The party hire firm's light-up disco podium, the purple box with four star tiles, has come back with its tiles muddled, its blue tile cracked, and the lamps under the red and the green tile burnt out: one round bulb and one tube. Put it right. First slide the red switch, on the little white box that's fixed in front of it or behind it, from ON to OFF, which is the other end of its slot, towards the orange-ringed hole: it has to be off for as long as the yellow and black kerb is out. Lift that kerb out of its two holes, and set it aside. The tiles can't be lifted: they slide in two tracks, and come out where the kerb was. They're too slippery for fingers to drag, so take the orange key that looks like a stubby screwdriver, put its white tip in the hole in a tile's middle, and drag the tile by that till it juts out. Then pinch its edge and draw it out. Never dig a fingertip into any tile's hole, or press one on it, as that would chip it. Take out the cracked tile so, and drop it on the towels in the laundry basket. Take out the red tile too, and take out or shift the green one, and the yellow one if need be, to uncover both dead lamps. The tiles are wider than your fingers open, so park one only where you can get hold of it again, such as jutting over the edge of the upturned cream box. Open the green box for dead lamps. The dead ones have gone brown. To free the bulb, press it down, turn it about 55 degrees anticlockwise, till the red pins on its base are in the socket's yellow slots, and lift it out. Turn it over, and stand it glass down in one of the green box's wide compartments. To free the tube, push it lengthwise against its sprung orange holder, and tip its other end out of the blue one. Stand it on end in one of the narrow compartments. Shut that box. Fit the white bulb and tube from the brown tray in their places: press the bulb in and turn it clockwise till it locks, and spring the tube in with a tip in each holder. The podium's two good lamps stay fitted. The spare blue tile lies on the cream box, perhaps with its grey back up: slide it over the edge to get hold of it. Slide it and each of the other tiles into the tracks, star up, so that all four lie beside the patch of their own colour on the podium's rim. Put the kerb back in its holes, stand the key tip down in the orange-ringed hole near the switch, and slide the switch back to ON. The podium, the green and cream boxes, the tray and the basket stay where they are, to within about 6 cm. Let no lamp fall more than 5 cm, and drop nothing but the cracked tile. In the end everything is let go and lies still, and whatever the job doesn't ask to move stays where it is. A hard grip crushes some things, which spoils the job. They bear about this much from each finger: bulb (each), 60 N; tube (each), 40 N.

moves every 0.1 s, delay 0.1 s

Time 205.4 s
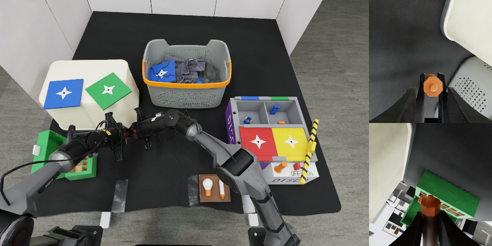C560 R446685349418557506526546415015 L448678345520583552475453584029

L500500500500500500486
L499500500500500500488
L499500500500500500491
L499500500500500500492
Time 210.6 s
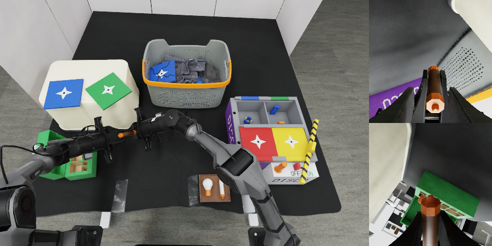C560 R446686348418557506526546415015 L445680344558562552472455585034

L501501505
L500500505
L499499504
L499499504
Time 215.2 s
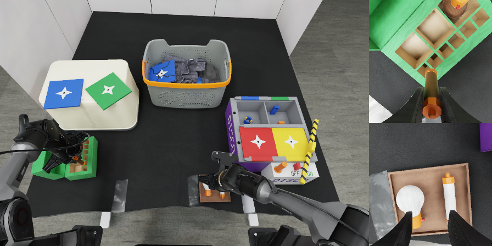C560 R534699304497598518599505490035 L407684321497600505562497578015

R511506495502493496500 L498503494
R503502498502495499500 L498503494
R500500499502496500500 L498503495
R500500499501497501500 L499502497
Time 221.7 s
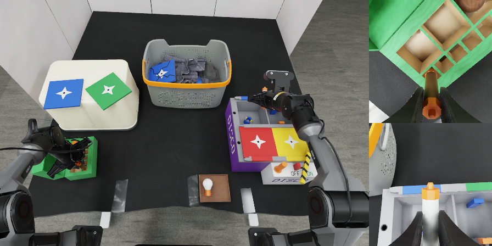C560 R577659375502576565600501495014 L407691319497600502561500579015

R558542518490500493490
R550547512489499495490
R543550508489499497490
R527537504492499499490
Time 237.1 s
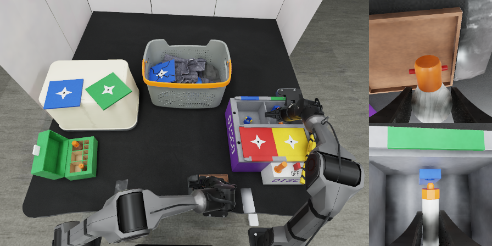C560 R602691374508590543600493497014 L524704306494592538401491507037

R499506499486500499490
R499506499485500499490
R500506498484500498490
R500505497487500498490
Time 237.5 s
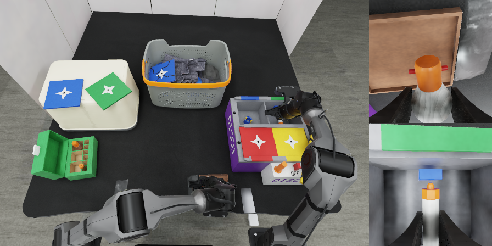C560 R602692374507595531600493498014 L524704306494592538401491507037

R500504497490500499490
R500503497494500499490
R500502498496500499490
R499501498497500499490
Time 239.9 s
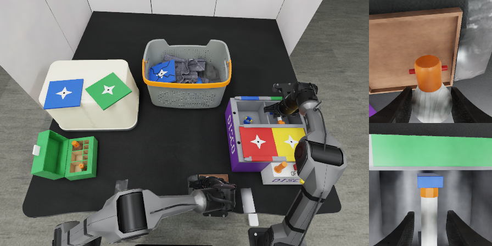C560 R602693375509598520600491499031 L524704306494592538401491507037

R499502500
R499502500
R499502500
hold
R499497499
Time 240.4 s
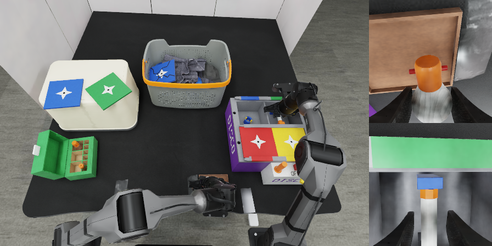C560 R603693375509598519600491499031 L524704306494592538401491507037

R499493498
R498486496
R498481495
R498480496
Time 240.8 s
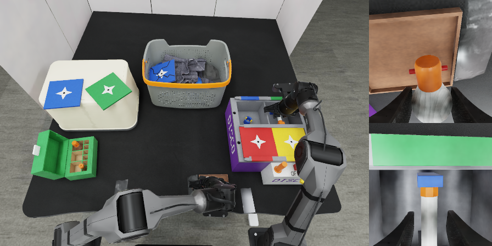C560 R602693375508598518600492499031 L524704306494592538401491507037

R498481497
R498486498
R498490499
R498492499
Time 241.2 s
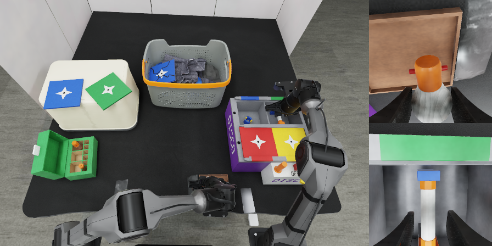C560 R602689374508598518600492499031 L524704306494592538401491507037

R498492500
R498492500
R498492500
R498494500
R499496500
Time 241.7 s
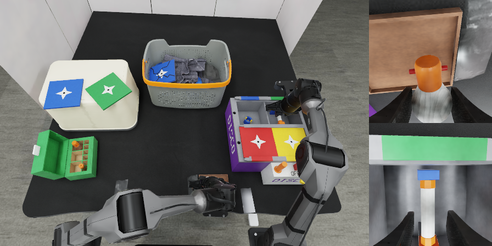C560 R602688374509598519600492499031 L524704306494592538401491507037

R499498500
hold
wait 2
L496498498498496498490
L492497496496491495490
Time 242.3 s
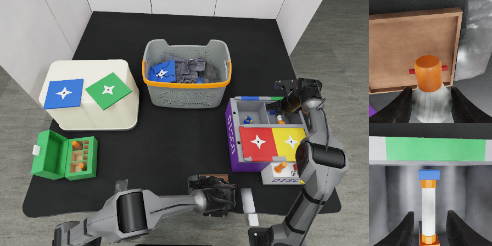C560 R602687374509598519600491499031 L524704306494592538401491507037

L488498493491480490490
L485501491487470485490
L488502490485463482490
L491501489484460480490
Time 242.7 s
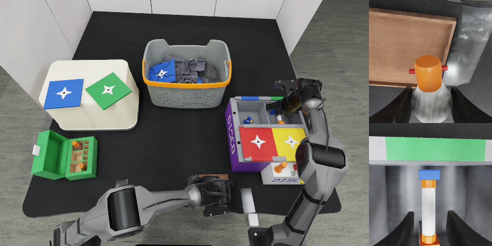C560 R602687374509598519600491499031 L520703304496596528401500484037

L498499490484458480490
L502498492484458480490
L504496494484457481490
L506495496484457481490
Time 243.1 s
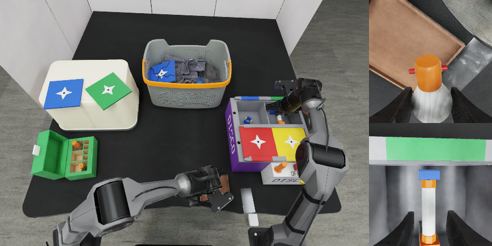C560 R602687374509598519600492499031 L519702300507599511421512440037

L508492499483456482490
L511491501483456482490
L512489504482456483490
L513488507482456483490
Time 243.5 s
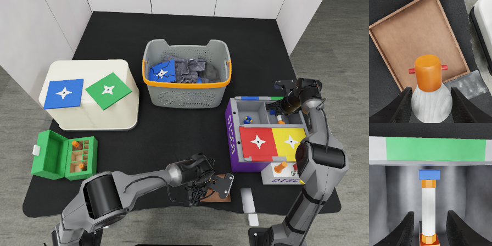C560 R602687374509598519600492499031 L522699300522597500461509408037

L514486510482456483490
L515485513481456484490
L515483517480457484490
L514482520480457484490
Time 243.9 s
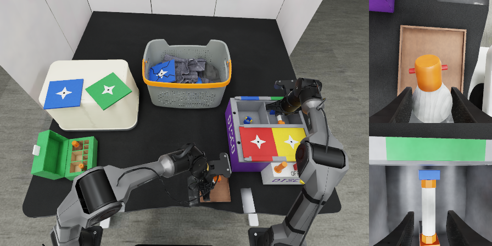C560 R602687374509598519600492499031 L527694303539592495509491401037

L514479524480457483490
L515478527479457483490
L513478530478457483490
L512478533477458483490
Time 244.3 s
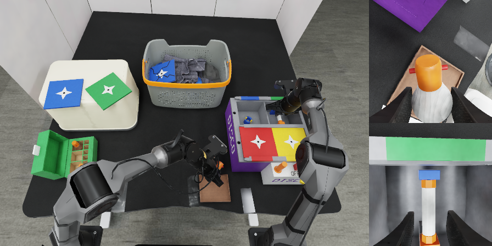C560 R602687374509598519600492499031 L532687310554584497550465421037

R500499499501499500518 L511476537477458482490
R499498499501499500518 L510474541477459482490
R496486492503499500509 L508475544477459481490
R493475486504499501500 L506476545476460481490
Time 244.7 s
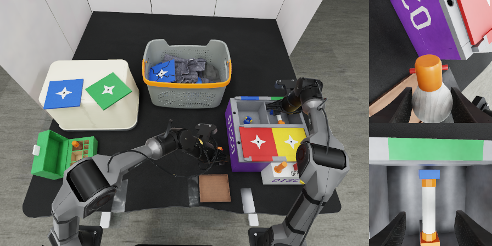C560 R602686373508598520600492499048 L536680322567574505570439463037

R474463484508495505500 L503478548475461481490
R457457485511491510500 L501478550474461480490
R439462490512487514500 L497479552474462479490
R430468496511485517500 L494480553474463478490
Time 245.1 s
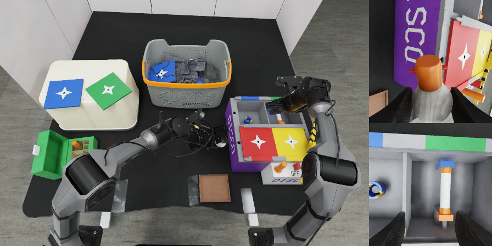C560 R592673369501596529600498504049 L537672337576563516562422513037

R425476500510484520500 L492481555474464477490
R423479501510483521500 L490480557473464476490
R422482501509483522500 L487480558473465475490
R421483500508484523500 L484480559474466474490
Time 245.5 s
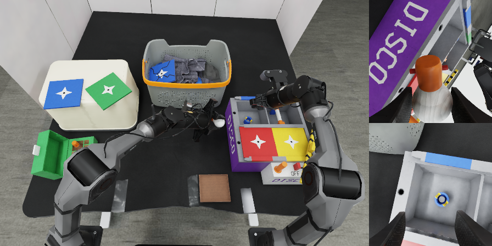C560 R566663369474588539596519523049 L536665354580552531529422556037

R421486500507485524500 L483486555477471476490
R421487499506486525500 L484491550479474478490
R436494502504489521500 L488500534485483486490
R451502505502492516500 L492506520490489492490
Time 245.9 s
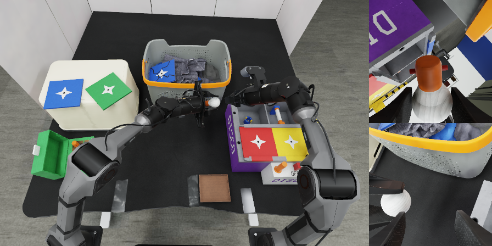C560 R539655369445573539582540541049 L531660371579542544489438578037

R474509506500496509500 L496506510495495497490
R489512505499499504500 L498504505498497498490
R497511504 L499503504
R500511503 L499502504
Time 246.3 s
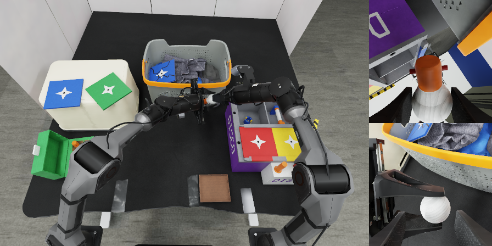C560 R530654370435566537575547547049 L530661374578541547482444581037

R500511503 L498504503
R500511502 L498505503
R500508502 L498504503
R500505501 L499504502
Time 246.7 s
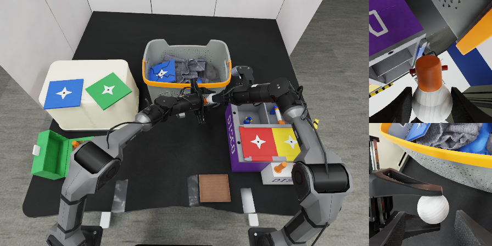C560 R529656371435566537575548546049 L530661375578541547481444580037

R500502501 L499503501
hold
hold
hold
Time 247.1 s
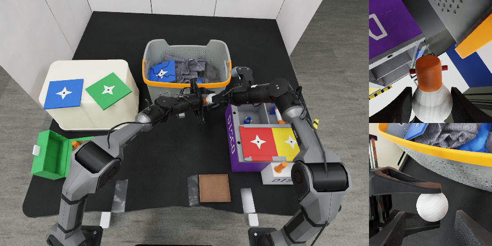C560 R529657371435566537575548546049 L530662375577541548480443580037

hold
R497503502
R494507504
R491509506
R491510506
R492508506
R494505505
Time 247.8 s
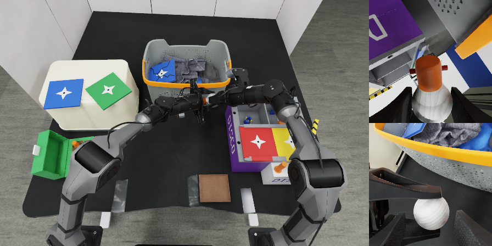C560 R527660373435567537575548546049 L530662375577541548480444580037

R494504505501500499500
R495502504
R495502505
R496502505
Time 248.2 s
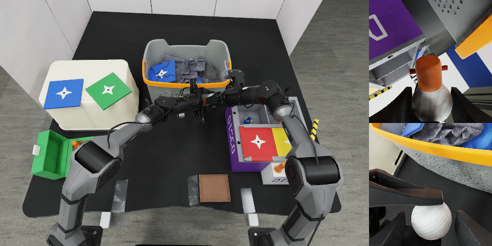C560 R525663374435567536575548546049 L530662375577541548480444580037

R497501505
R499499504
R499498503
R500497502
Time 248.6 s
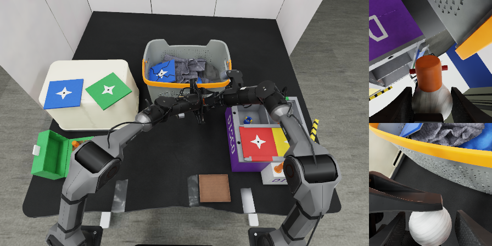C560 R524664375435567536575548545049 L530662375577541548480444580037

R500497502
R500496502
R500496502
R500497501501500499493
R500499500500500499493
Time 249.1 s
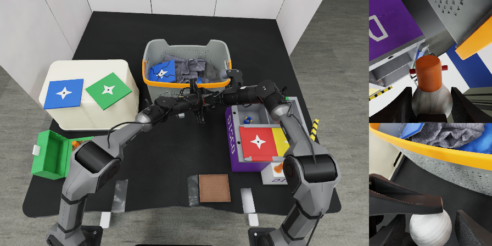C560 R524664375435567537575547546048 L530662375577541548480444580037

R501500500500500500486
R501500500500500500486
R501500500500500500486
R500499499500500500486
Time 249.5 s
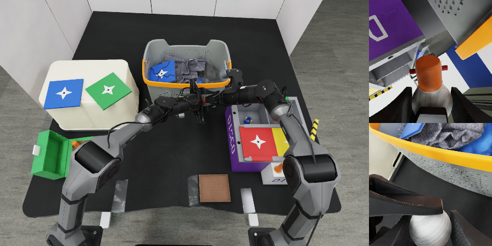C560 R524663375436567537575547546037 L530662375577541548480444580037

R500499499500500500493
R500500499500500500493
R500500499500500500493
hold
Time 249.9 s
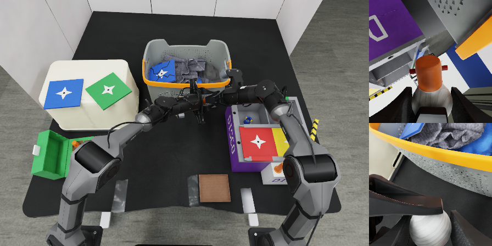C560 R524663375436567537575547546037 L530662375577541548480444580037

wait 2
L500499500500500500518
L500499500500500500518
L501499500500500500511
hold
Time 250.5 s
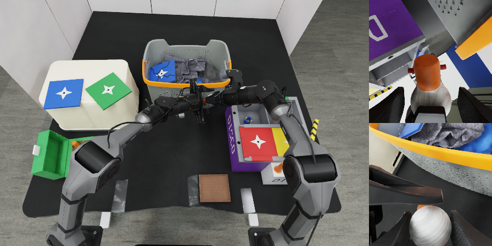C560 R524664375436567537575547546037 L530662375577541548480444580053

hold
hold
L500501499
hold
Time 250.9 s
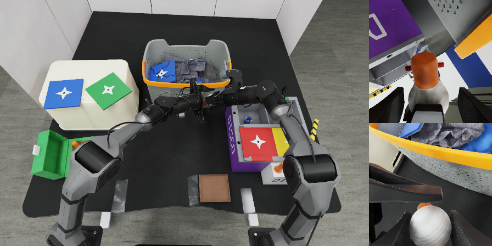C560 R524664375436567537575547546037 L530662375577541548480444580054

L494499496
L489496492
L476489488501501501493
L466483486502501501493
L453471500508500504486
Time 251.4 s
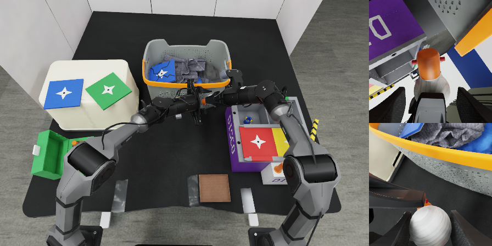C560 R524664375436567537575547546037 L525660373577542548481443580049

L445462514514500506486
R505497501502499498490 L439457523517499509486
R510495502504497495490 L437458525519499512486
R524485501512492485490 L437457524519498514486
